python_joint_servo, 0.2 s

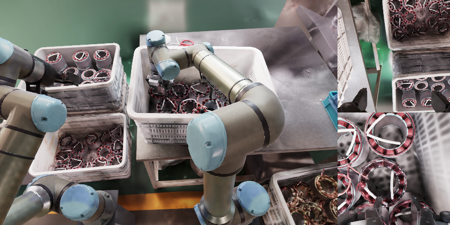R joints 110 -73 90 -107 -91 36, 516 20 196, -1 -1 -100, 26 96 -1, 44. L joints 72 -126 111 -103 -83 -14, 374 362 430, 47 -1 -88, 3 100 0, 88. Camera -124 -23 982, 54 1 -84, -2 -100 -2
right.servo_j([1.924, -1.274, 1.570, -1.867, -1.582, 0.631])
right.gripper.move(0.044)
left.servo_j([1.255, -2.200, 1.941, -1.794, -1.449, -0.245])
left.gripper.move(0.088)

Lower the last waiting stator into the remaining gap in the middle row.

right.servo_j([1.875, -1.344, 1.512, -1.751, -1.580, 0.537])
